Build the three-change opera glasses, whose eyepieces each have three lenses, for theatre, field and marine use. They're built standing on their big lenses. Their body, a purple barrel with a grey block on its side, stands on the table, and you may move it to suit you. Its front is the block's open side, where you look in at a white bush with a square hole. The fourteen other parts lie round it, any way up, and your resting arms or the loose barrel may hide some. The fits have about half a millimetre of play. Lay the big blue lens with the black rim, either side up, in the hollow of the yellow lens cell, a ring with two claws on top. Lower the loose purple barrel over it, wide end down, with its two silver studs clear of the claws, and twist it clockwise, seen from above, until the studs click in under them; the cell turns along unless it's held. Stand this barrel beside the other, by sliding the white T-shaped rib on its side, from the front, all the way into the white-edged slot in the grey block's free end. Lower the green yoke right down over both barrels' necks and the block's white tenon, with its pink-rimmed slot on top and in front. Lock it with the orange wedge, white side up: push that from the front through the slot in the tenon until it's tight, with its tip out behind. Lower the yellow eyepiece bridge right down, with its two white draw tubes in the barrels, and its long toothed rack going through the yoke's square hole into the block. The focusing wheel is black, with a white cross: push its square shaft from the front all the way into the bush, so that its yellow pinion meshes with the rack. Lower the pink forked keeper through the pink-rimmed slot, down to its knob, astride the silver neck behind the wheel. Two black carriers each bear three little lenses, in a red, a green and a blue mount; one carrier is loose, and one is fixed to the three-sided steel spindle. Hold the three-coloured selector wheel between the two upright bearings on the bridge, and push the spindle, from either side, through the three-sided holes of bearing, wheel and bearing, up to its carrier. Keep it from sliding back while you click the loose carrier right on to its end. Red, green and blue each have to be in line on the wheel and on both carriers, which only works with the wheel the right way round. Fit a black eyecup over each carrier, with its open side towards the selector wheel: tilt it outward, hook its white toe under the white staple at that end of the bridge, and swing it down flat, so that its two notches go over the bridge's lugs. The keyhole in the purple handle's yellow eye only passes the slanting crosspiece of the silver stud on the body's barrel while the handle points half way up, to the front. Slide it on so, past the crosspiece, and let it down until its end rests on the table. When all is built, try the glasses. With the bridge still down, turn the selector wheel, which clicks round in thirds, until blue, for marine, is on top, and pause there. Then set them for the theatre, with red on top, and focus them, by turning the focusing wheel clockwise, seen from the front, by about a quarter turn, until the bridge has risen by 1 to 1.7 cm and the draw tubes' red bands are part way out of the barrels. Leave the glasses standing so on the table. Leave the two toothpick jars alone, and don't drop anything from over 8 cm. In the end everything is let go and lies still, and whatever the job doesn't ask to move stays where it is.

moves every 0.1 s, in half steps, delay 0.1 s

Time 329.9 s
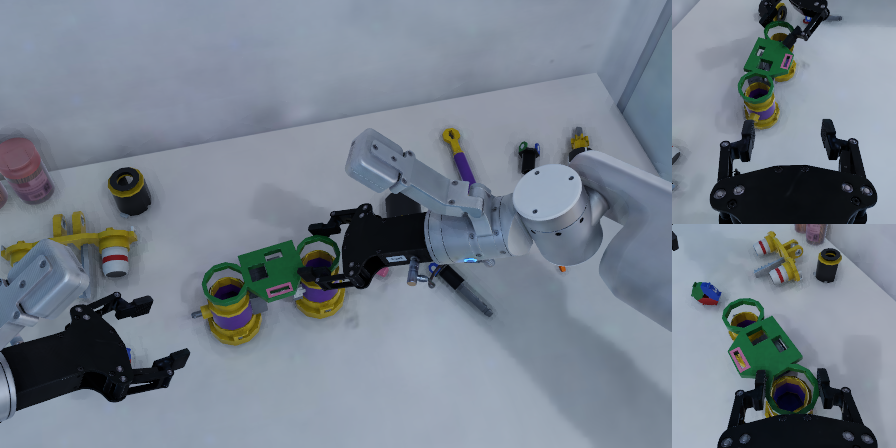C557 R497662343415550516518500598048e601605272 L464647314567553552562498422060e392603205

R500516498
R500512498
R500508500
R500508500
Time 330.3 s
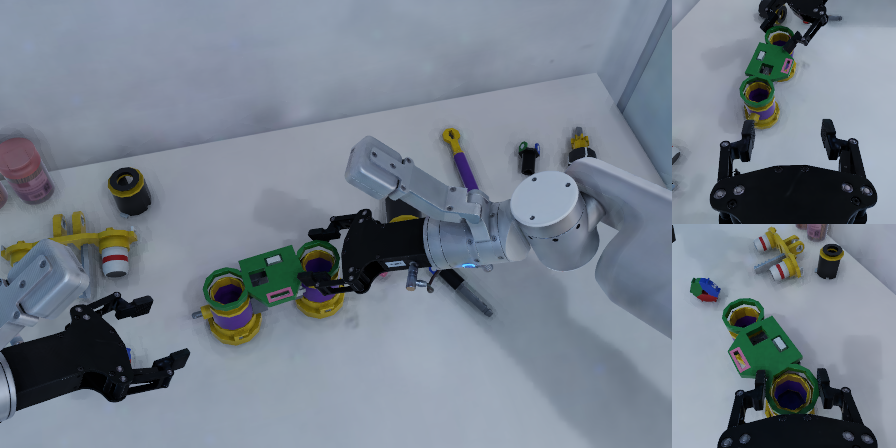C557 R497664342415550516518500598048e601606272 L464647314567553552562498422060e392603205

R500508500
R502508500
R502508500
R502510500
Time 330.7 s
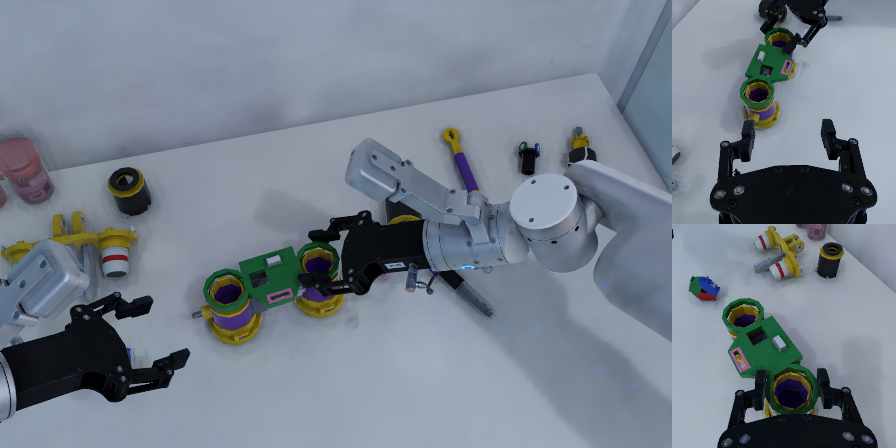C557 R496665342415549516518500598048e600606272 L464647314567553552562498422060e392603205

R500510500
R500510500
R500508500
R502506500
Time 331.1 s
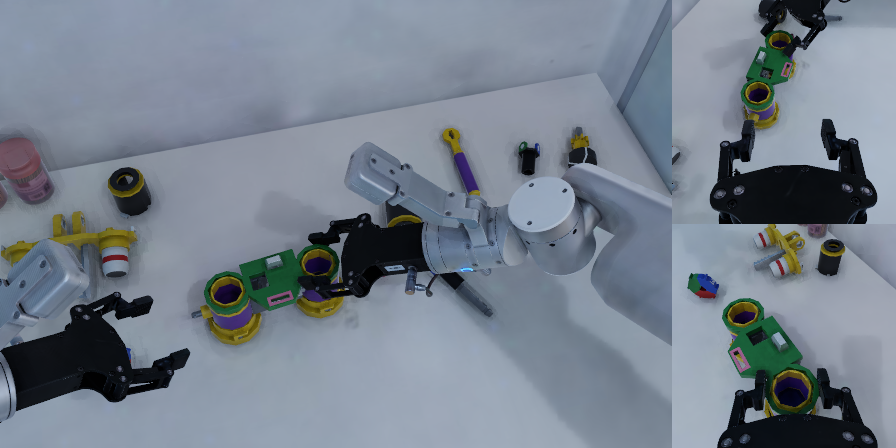C557 R496667342415550516518500598048e600607272 L464647314567553552562498422060e392603205

R502504500
hold
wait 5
R500502500500500500516
R500502500500500500516
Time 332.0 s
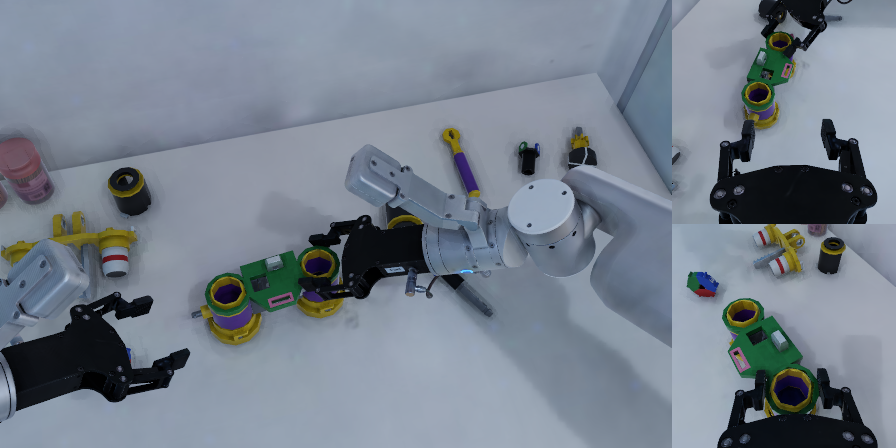C557 R497667342415550516518500598048e600607272 L464647314567553552562498422060e392603205

R500502500500500500513
hold
hold
hold
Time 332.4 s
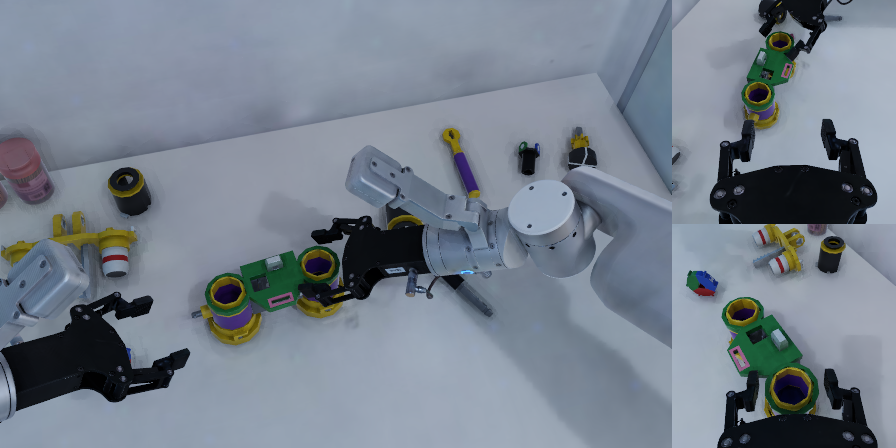C557 R497667342415550516518500598061e601606272 L464647314567553552562498422060e392603204

hold
R510480499 L504498499493490491500
R520460499 L508494499484480480500
R542446501497510496500 L511496495483478478493
R554446503491518493500 L511498495484476480493
R540462503495512495500 L509500495492486487495
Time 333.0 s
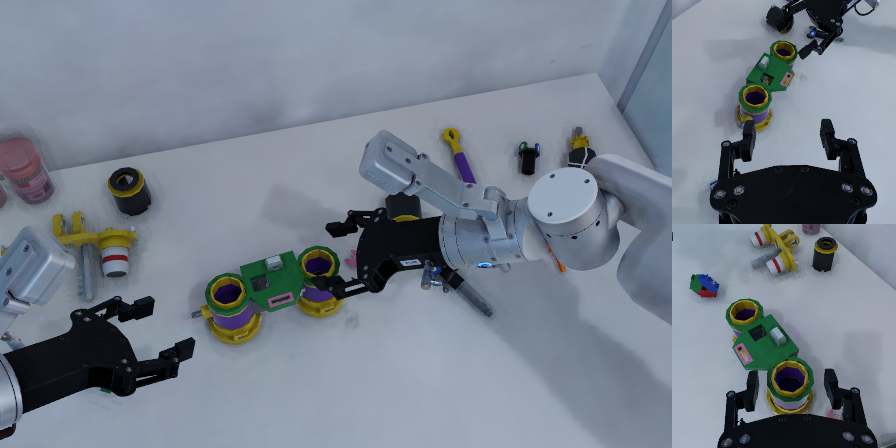C557 R504660342418554519525503597061e606603270 L465646315566549557573479435055e392604203

R545480508495516493494 L509500493492488487491
R563492510489524491494 L508496497486480482492
R553492511493518493500 L509500495490486487495
R553496511493518491492 L509500495490488487491
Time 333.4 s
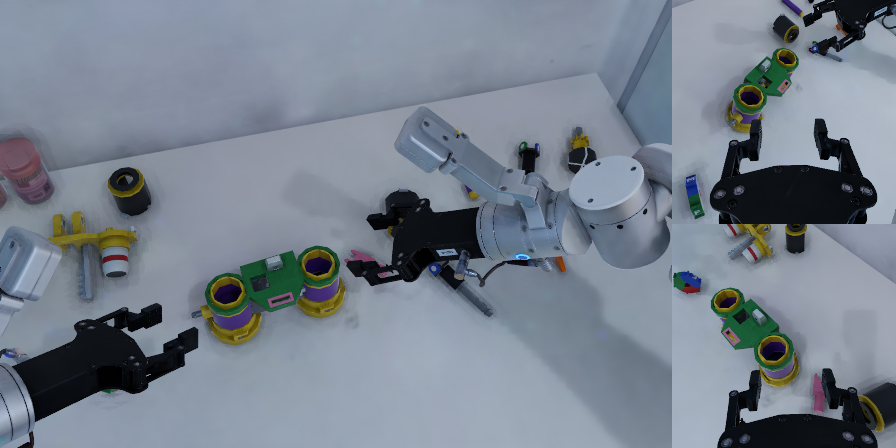C557 R515658344425560527539507592055e614599266 L467645314564546561577465446045e392605201

R563502512489524489492 L508496497486480482492
R553498513493520493495 L509498495492486487495
R551500511493518493491e518504482 L509498495492486487491
R563506512489524489492e521504481 L508498497486480482492
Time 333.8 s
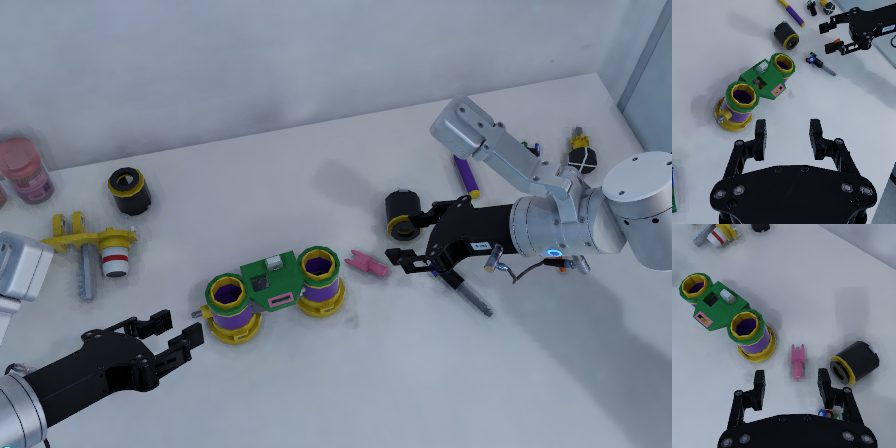C557 R526659346435568534553510584045e618598263 L468644314561544566578452460034e392606200

R551506511493520493495 L511498495490486487495
R549506508493518493491 L509498495490486487491
R565510511487524488492 L508496497488482482492
R553504511491518493495 L509498495492486487495
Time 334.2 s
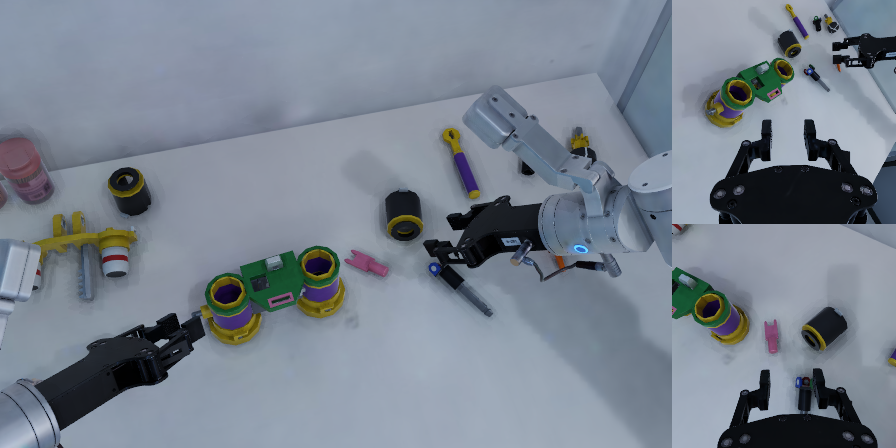C557 R537662348444574538565511575036e620598260 L470644314558543569576441472025e392607199

R551500513493518493491 L509498495490486487500
R565506515489526489492 L508496497486482482500
R551502513493520491495 L508498497490486487500
R551502513493518493500 L511498495490486485500
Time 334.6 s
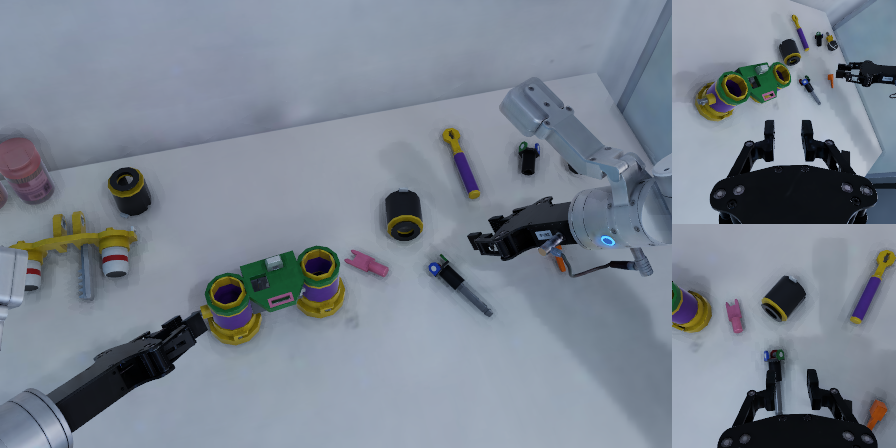C557 R547663350455580540576511565028e621597259 L471643314555542572572432485024e392608198

R565508515489524491500 L513496496486480480500
R555504513493520491500 L511498495490486487500
R551504513493520491500 L513496496492488487500
R563510514489526491500 L510496497488480482500
